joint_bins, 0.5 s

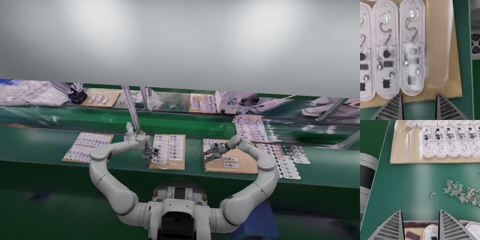R joints 34 -56 -140 -80 54 11 54, 505 -200 84, -1 58 -81, 100 3 0, 54. L joints -29 58 124 -108 -19 38 -55, 472 277 24, 0 0 -100, -99 10 0, 49. Camera -99 -4 1255, 65 3 -76, 7 -100 2

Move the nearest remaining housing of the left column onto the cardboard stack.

129 131 143 85 128 88 102 120 127 138 129 109 123 146 136 102
